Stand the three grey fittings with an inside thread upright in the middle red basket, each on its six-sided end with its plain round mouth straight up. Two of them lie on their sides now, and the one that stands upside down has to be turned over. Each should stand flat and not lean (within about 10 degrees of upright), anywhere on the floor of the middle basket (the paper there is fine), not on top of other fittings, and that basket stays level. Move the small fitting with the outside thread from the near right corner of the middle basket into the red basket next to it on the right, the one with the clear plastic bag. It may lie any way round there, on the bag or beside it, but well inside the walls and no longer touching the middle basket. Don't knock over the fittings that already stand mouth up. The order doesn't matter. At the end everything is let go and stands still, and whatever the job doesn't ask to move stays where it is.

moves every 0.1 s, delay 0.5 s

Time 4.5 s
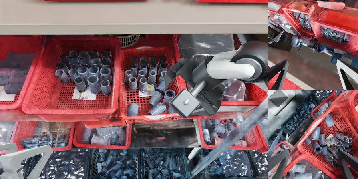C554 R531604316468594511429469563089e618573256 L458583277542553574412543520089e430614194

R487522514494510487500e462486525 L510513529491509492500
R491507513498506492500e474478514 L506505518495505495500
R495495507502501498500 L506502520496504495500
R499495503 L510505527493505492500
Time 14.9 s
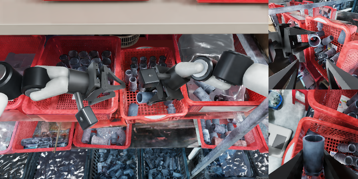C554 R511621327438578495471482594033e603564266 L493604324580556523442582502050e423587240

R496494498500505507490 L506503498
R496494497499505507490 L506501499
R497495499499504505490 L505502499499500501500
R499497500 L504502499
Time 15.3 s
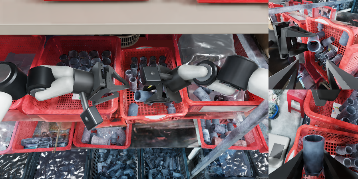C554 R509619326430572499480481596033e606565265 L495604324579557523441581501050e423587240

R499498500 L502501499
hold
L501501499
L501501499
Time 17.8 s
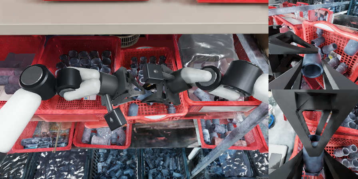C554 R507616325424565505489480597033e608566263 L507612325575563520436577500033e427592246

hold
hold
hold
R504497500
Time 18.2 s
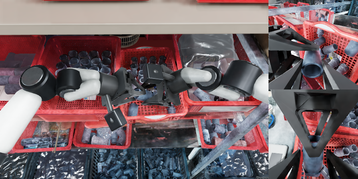C554 R507616325424565505489480597048e608566263 L507612325576562520437578500033e427592246

R508493499
R516487499 L497498498
R520482499 L494496496
R522476500504498498500 L492503503497501506490
R522475498505495497500 L492512510495501512490
R520480496507492495500 L494511519494500516490
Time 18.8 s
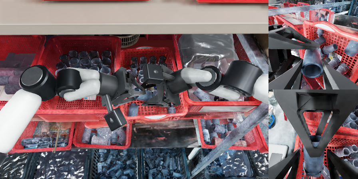C554 R508616325424565504489480597049e609566263 L507612325576562520437578500033e427592246

R520487497509490493500 L499505520494502517490
R517495495510488492500 L502503522495502518490
R516498495510488492500 L504502522496501518490e527487529
R514502495510487491500 L507504518496500518490e528488526
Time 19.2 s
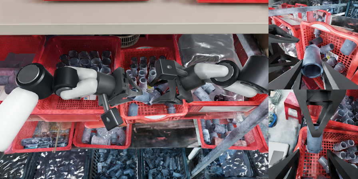C554 R515610324424565503486480597049e612562258 L504614326572567518433574497033e428590247

R514506494511486490500 L508507516496500518490
R513508494511486491500 L508509514496499518490
R513510495510487491500e504503497 L508508513497498518490
R513514494509487490500e503505499 L507512509497498519490e527478515
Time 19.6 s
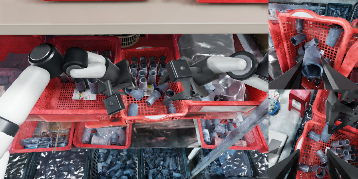C554 R522606322430571500470471591049e615558254 L501619334553584510416554491033e436584258

R511515493509486491500 L507514507497498520490e528477513
R509513494510487491500 L505510506499497517490
R508512495508489492500 L505507504500498513490
R506509495506492494500 L502511501499499510490
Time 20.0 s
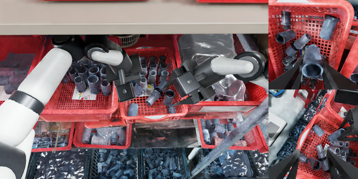C554 R526608320439579498449462577049e616557253 L503623340530595504406531487033e446579267

R506508496504494495500 L500511500499499505490e511487502
R504506497504495496500 L499509500e507484500
R504505498504495496500 L499503503
R504506497503495497500 L501501503
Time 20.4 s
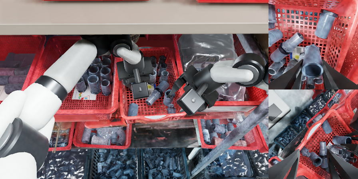C554 R530613318449586499431460560049e616558253 L505628343507600501402507483033e455573272

R504505497503495497500 L502507500
R504506498503496497500 L501508499e505493500
R503504498502498498500 L500507499e505492500
R502503499
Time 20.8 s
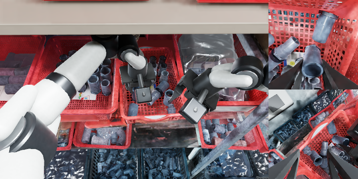C554 R531616317455589501424461551049e616559253 L504633343500600499402500482033e459571273

R502502499 L502495502
R502502500 L502497501
R502501500 L502498500
R501501500 L502499500
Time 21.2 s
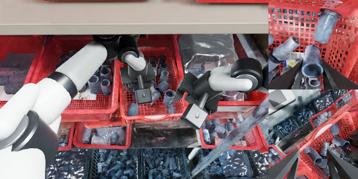C554 R532617316458591502419462545049e616559253 L504636343500600499402500482033e460570273

R501501500
hold
hold
hold
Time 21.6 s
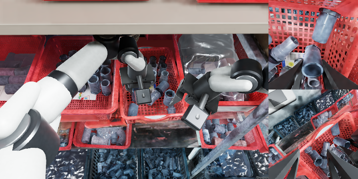C554 R533618316458591502419462545049e616559253 L504635343499600500402499482033e461569273

L500502500
L500505500
L500507500
L500508499
L500510499
L499510499e503498500
L500510499e503498500
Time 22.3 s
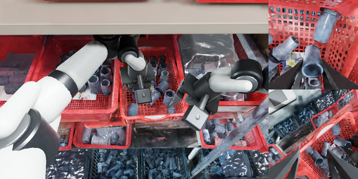C554 R533618316458591502419462544049e616559253 L504635343500600500402500482033e461569273

L499507500
L499506501
L499508500
L500500500
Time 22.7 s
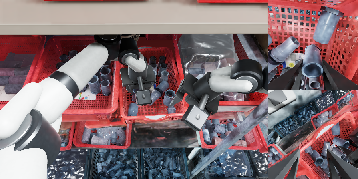C554 R533618316458591502419462544049e616559253 L505637343500600500401500483033e461569274

L500500500500500500490
hold
L499502499
L499502500500500500514
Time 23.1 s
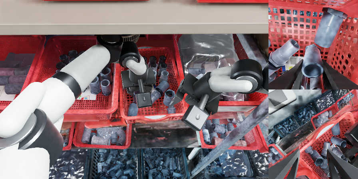C554 R533618316458591502419462544049e616559253 L505639343500600500401500483033e462569274

L498502500500500500513
L498501500500500500512
hold
hold
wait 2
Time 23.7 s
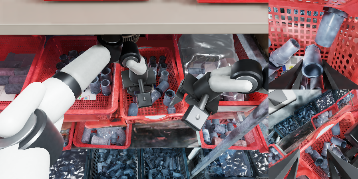C554 R533618316458591502419462544049e616559253 L505639343500600501401500483038e462569274

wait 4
R499501501501499499500 L501494500
R498501502502497499500 L501487500
R496501503502495499496 L500479500
R493501504503494499500 L498473501
R493503506504495498495 L499476492495498496500
R493502507504495498500 L501481481490496490500
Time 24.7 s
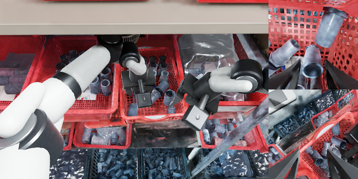C554 R533618316459591502419462544049e616559253 L505640343500600501401501484044e462569274

R491502507504494498500 L500484473488494487500
R490503508504494498500 L497486468488494488500
R493502505502496499500 L495491481493496494500
R492503506502496500500 L493490482494495495500
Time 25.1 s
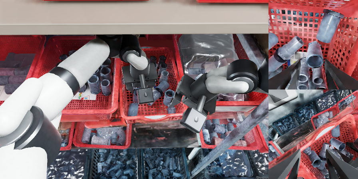C554 R532619316461592503415463538045e615559254 L507633342503600499401503484044e461566273

R491504509502495499500 L495487473491493491500e482485483
R490504507502496500500 L494488478493494493500e485485485
R487505507502496500500 L488486482494492494500
R485508510502496499500 L488485474492490492500
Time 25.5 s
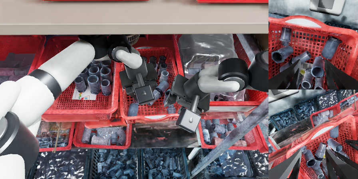C554 R529621318463593505412463529044e613561258 L509626332522596485404518477044e455563269

R487506509501497499500 L487490479494491494500
R481508509500496500500 L478493484496487498505
R477512514501496500500 L475493480496483498505
R479511509 L479494485498487500500
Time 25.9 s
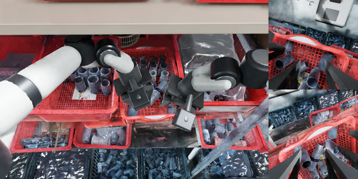C554 R526623321464593505410464523044e610564261 L508622322533591477409525468044e449559263

R477511504499497500500 L471495497501488504500
R478513507 L470496500503488506500
R477514507499498500500e482521514 L469497498503489507500e487492475
R480512504e485519511 L470497504502490507500e489496481
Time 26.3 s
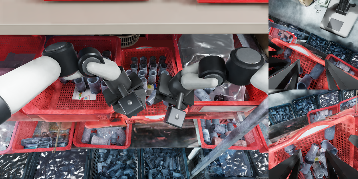C554 R521626325465594506408465519044e606567266 L504619313544586475416530454047e441555254

R485509504 L477497504501493505500
R488508502500499500500 L480500503500495505500
R490506502 L484499502501496505500
R492505502 L486498502501496505500
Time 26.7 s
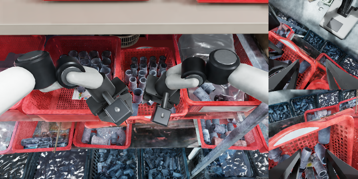C554 R513631328466594505407466516044e599572271 L494617310544588483424527442048e436549244

R493504502499499500500 L488498502500497504500
R493504502 L489499502500497503500
R493504501 L489499502500497503500
R494503501 L488498502501497503500
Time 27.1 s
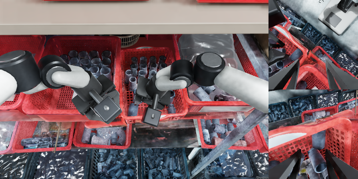C554 R507635329466594504407466515044e595577274 L486616311540591489427524436048e433548239

R495502501 L489499502500497503500
R496501501 L492500501500498503500
R498501501 L495501500
L496500500
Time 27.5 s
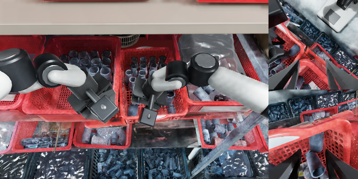C554 R505637329466594503407466514044e592579275 L484615312537592491428523434048e433547238

L496501500
L496501500
L497500499
L498500500
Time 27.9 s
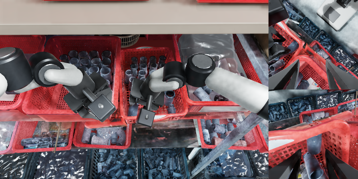C554 R504637329466594503407466514044e591579275 L482615312536593493428522434048e433546237

hold
hold
hold
hold
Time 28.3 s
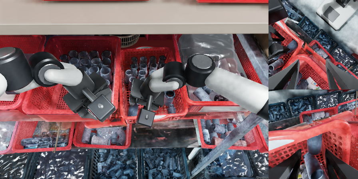C554 R504638329466594503407466514044e591579275 L481615312535594492429521433048e433546237

R499502500500499500494
R498505501500498500494
R497507501500497501500
R496507501
R496507501500498501500
R497503500
R497503500
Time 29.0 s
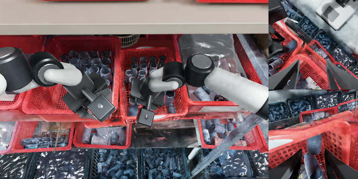C554 R504638330466594503407466513039e590580276 L481615312534594492429521433048e433546237

R497504501
R496507500
R496507499
R496507499
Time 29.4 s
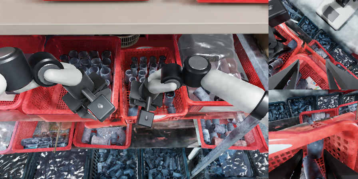C554 R503641330466594501406466510037e589582276 L481615312534594492429521433048e433546237

R496507500
R497508500
R496508499
R497505498
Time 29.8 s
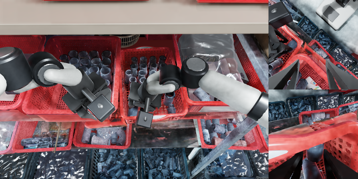C554 R502643330466594502406466510037e588583277 L481615312534594492429521433048e433546237

R498502499
R499500499500500500462
R499500499500500500462
R499500499500500500468
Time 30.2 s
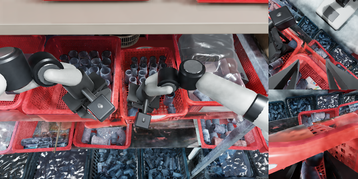C554 R501646331466594502407466510037e587584277 L481615312534594492429521433048e433546237

R499500499500500500468
R499500499500500500468
hold
hold
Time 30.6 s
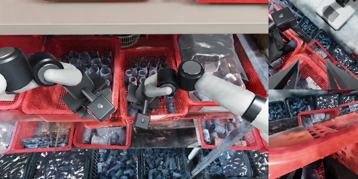C554 R501646331466594502407465510033e586585277 L481615312534594492429521433048e433546237

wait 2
R502494499 L501501500498498498500
R504487500 L502502501496496496500
R505477500 L504503502494495495500
R506470502 L505504503493495494500
R505468503503499499490 L508503504493494493500
R503467506505498497490 L510503504493494493500
R503471506508496495490 L510503505492494494500
R503476504510495494490 L510502507492494494500
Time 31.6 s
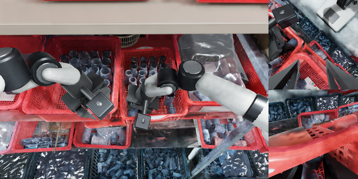C554 R501644330466594501407466509033e587584277 L480615312537592491432520429048e433547237

R507485503512494493490 L511500508491494493500
R511491504513493491490e507494497 L512500509491493493500
R513496503513493490490e507496497 L513500511491493494500
R513496503514492490490 L514499511490494495500
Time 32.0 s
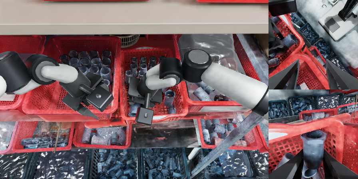C554 R502634330469595503405469506033e588578277 L481617314546588486441518421048e433549239

R515497503514492490490 L515498513490494495500
R516495504514492489490 L516498513490493495500
R516493505514492489490 L517498513490493495500
R516492505514491489490 L517497514490494496500
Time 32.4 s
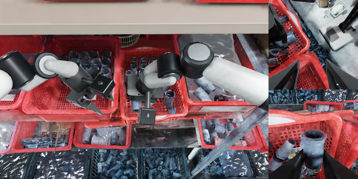C554 R504629331477596517403478493033e589573276 L484617317555581481452512413048e434552244

R516492504513491489490 L518496514490494496500
R516492503513491489490 L520496513489494496500
R516492502514491488490 L521496511489495496500
R517491502514491488490 L521496511490495496500
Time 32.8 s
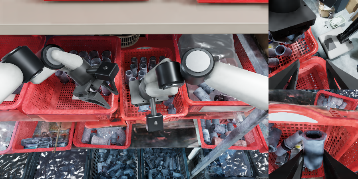C554 R509628331489594533402496479033e592571274 L487616323562575477462502407048e436555249

R516491501513492488490 L522496509490494496500
R516490501513492488490 L522496508489494496500
R513490500513492488490e507498495 L523496506489495496500
R513489501513492487490e507499495 L525497505490495496500
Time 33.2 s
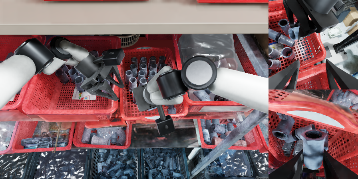C554 R515627332497587549407516467033e594567273 L492615329568568473472489405048e440557255

R511490501513492488490 L526497502490495497500
R511492499512492488490 L526497502490494497500
R508493500507496493490 L518497502495497498500e503506505
R506490502507497494490 L515498502497497498500e502506504
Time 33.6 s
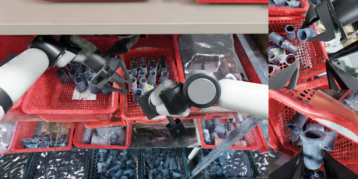C554 R520624332503577564416537460033e597564270 L499613332574561470481476405048e445559260

R506490502508496493490 L516500500495497498500
R506491500508495492490 L516502499494497498500
R505493502506498495490 L514500499497499499500
R504493502505498496490 L511500500498498499500
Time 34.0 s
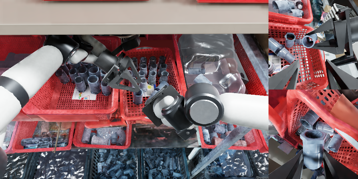C554 R523622330506565576428555458033e599564269 L507613333578553468487463408048e448561264

R504493502505498496490 L510500501497498499500
R504493501505497495490 L511500500497498499500
R504493502505497495490 L513499500497498499500
R504493501505498496490 L512499500497498499500
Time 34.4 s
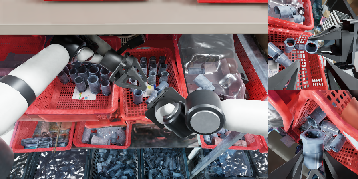C554 R524620330507558581436565459033e599563268 L511612334581550467490457410048e449562265

R503494501504499497490 L510499499
R503495502503500499490 L507499500
R502495503 L504500501
R502495502 L504500500
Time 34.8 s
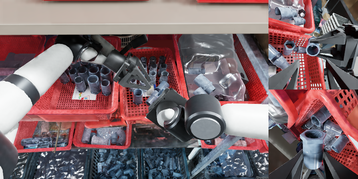C554 R525619330507553584441570460033e599562268 L514612334582547468493453412048e450562266

R502496502 L504500501
R502496502 L504500501
R501496502 L504499500
R500497501 L502500500
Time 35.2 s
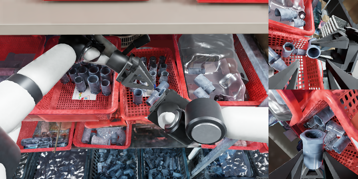C554 R526619330507550586444573462033e600562267 L515612334583546468493451413048e451562266

hold
hold
hold
L509507493
L517513486501500502500
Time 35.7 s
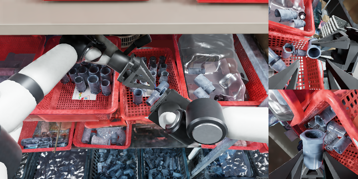C554 R526618330507550586444573462033e600561267 L516612334583546468493452413048e451563266

L519515484
L516511489
L509507496
L507506495
L503504497
L502502497
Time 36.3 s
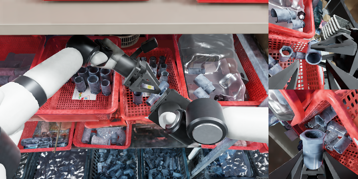C554 R526618330507549587444574463033e600561267 L522615331582547468493453412048e451563266

L501501498499501500460
L501501498499500500460
L501501499500500500467
L500501499500500500468
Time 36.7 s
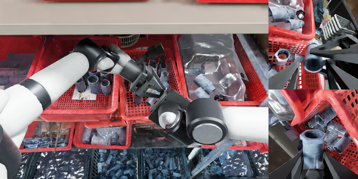C554 R526618330507549587444574463033e600561267 L525617329582548469495453412048e450564266

L500501499500500500468
L500501499500500500468
R500500500500499500518
R500500500500499500518
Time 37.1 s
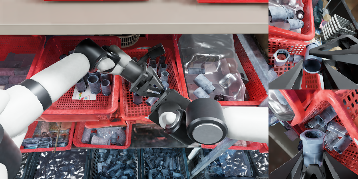C554 R526618330507549587444574463033e600561267 L525617329582548469494453412033e450564266

R500500501500500500516
hold
L500498502
L500498502
L499499501
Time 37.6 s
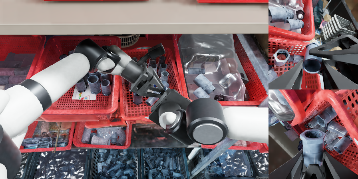C554 R526618330507549587444574463040e600561267 L525618329582548469494452412033e450564266

R499498495
R499495490
R498490484 L498496503
R499487480 L495494504
R498487475500500502500 L488494506507502502490
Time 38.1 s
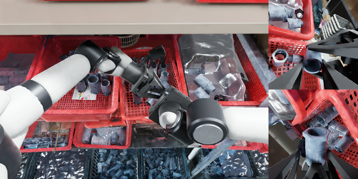C554 R526618330507549587444574463049e600561267 L526618328582548468494452412033e450564266

R498489473499500505500e507480486 L483495507514505504490
R500493479498500507500e509483484 L476497499518506505490
R500493488498499509500 L473498489518506505490e474490477
R501496498497499511500 L470498483518505506490e470489472
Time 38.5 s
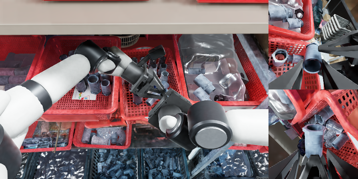C554 R525615325506550586444574462049e601559266 L525618329582548469494452412033e450564266

R500496504497500513500 L468497482518505506490
R502501508497500515500 L469498482518505507490
R501503509497498516500e515502485 L471497484517505508490
R504505512496498516500e514501484 L476494490517506509490
